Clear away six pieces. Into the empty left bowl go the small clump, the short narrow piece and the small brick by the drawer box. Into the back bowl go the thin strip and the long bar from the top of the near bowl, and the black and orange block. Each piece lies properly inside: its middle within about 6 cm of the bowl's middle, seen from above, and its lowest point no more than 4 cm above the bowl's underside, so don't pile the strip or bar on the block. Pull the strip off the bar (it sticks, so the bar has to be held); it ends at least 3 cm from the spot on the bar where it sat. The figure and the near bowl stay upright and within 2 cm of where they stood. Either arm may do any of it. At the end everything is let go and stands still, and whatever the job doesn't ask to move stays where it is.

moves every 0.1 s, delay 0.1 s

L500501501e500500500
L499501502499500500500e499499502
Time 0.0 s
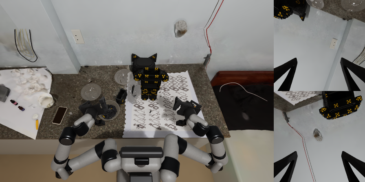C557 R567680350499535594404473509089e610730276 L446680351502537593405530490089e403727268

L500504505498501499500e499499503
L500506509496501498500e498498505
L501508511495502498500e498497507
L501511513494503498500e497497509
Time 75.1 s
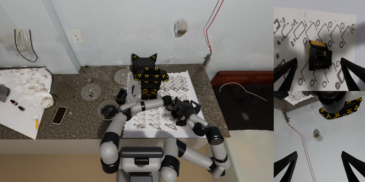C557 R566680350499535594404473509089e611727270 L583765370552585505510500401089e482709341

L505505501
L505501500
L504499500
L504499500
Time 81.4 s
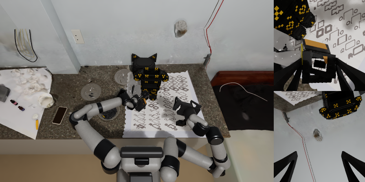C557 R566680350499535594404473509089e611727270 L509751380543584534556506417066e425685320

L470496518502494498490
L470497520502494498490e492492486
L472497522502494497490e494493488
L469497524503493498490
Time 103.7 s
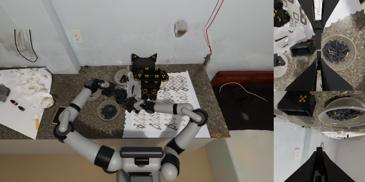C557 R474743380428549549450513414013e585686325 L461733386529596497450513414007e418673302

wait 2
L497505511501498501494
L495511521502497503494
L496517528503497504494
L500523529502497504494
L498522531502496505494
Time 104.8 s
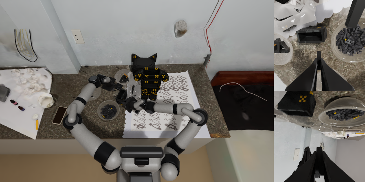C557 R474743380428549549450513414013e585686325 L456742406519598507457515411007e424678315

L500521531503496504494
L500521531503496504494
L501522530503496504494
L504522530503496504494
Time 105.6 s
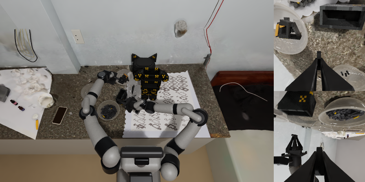C557 R474743380428549549450513414013e585686325 L454755433503598520468520407007e439691333

L524522526504497504494
L526519526504497504494
L529519524504497503494
L527525520503497503494
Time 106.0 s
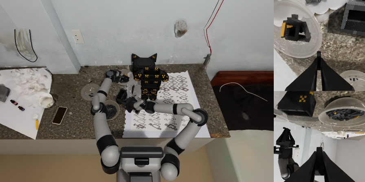C557 R474743380428549549450513414013e585686325 L459760442497597525471523407007e450696339

L524530516502498502494
L518534506
L511534498
L505525498
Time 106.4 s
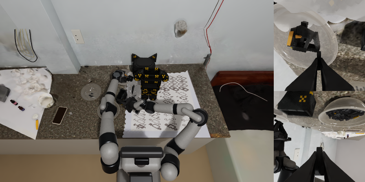C557 R474743380428549549450513414013e585686325 L465768448494596528474526407007e459704344

L505516501
L508508501501501500514
L509504500501501500508
L506502501501501500506
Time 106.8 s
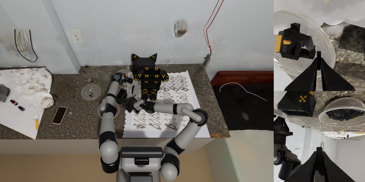C557 R474743380428549549450513414013e585686325 L466775447494596527474525407015e459708344

L502499503
L502500502
L505501500
L506490498
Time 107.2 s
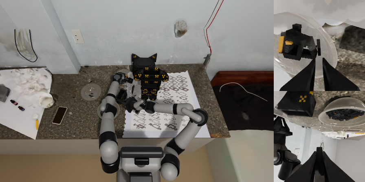C557 R474743380428549549450513414013e585686325 L465774448493596528474525407014e459706343

L503477497
L495464492
L486460486503498501500e470466484
L483473490502497501500e470481488
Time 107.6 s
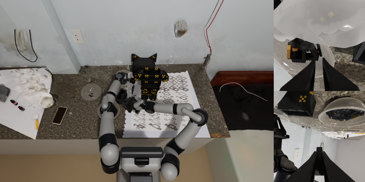C557 R474743380428549549450513414013e585686325 L470768443495596527471524407014e459700342

L483486498501497501500
L490496503
L498499501
hold
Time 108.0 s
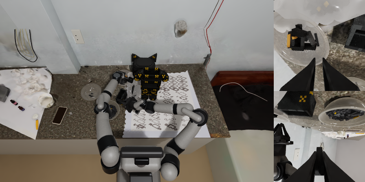C557 R474743380428549549450513414013e585686325 L466763442494596528473525407014e453696340

hold
hold
L488499497
L477498493
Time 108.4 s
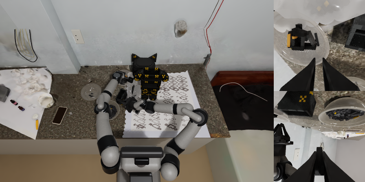C557 R474743380428549549450513414013e585686325 L466763442494596528473525407014e452696339

L474493485497502495506
L478488480495503491506
L490482475493505489512
L498480472492506489509
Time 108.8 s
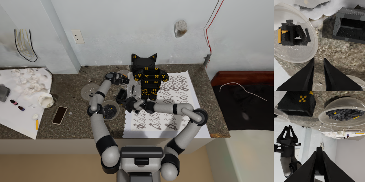C557 R474743380428549549450513414013e585686325 L460761435503598522473522406021e443694336

L501482470491507488512
L501482469491507488508
L500483469492506488506
L501482470493506488500
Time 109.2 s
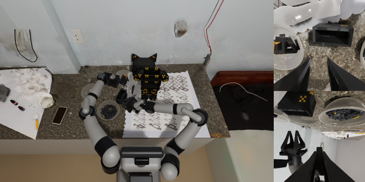C557 R474743380428549549450513414013e585686325 L461756422521597507466514407034e434691330

L501481470494506487500
L501481470494506487500
L501482470493506487500
L502484470492506487500
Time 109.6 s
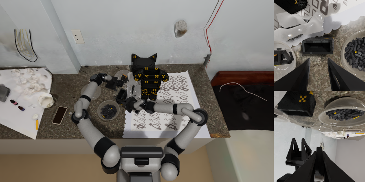C557 R474743380428549549450513414013e585686325 L463748410539592495460512409036e426688324

L503486469493505486500
L503486468494505486500
L501485468494505486500
L501485469494505486500
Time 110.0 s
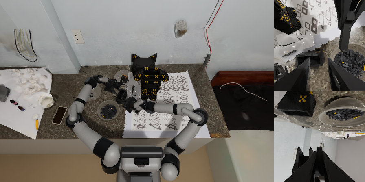C557 R474743380428549549450513414013e585686325 L466740396557580481455512412036e420688318

L502486469493505486500
L502486470494505486500
L500492481497503491500
L501505487498502495500
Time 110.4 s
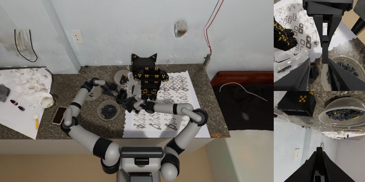C557 R474743380428549549450513414013e585686325 L468735387568568472452513413036e416689313

L506513488497502495500
L506513490498501496500
L503512496
L502509499
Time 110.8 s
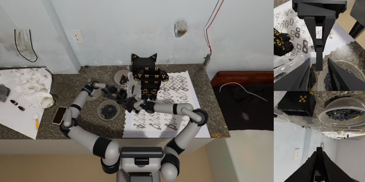C557 R474743380428549549450513414013e585686325 L470739383571563468450513414036e415690312

L503510499
L503510499
L503509499
L503508499
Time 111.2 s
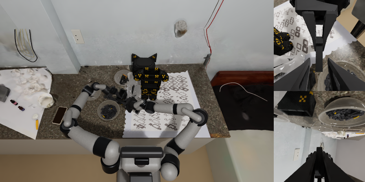C557 R474743380428549549450513414013e585686325 L470741383571563469451513414036e414691312

L504508499
L505509499
L505507499
L503504499500501499464
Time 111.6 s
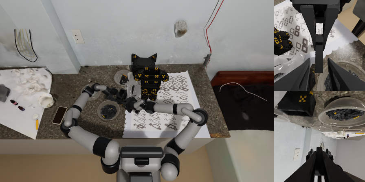C557 R474743380428549549450513414013e585686325 L471744383571563470451513414036e414692313

L502502499500501499464
L502501500500500499479
L502501500500500500488
L502501500500500500488
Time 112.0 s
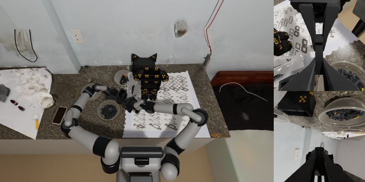C557 R474743380428549549450513414013e585686325 L471745382571563469451514414013e414693313

L501500500500500500488
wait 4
R500500500500500500524
R500500500500500500524
R500500500500500500519
hold
hold
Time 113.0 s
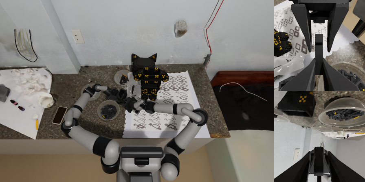C557 R474743380428549549450513414034e585686325 L472745382571563469451514414013e415693313

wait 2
R509493494
R518487488
R526479488 L495502503
R528473493 L490503506
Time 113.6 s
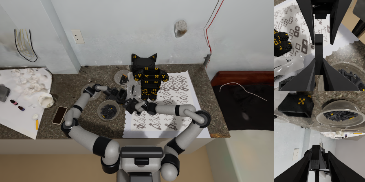C557 R478741376428549548451513414034e589685322 L472745382571563469451514414013e415693314

R526470497501502500500 L489507516501495505490
R524469499 L494508524503491510490
R523468501501501501500e521514479 L498507530504488513490
R524469502e520518480 L497503532505488514490
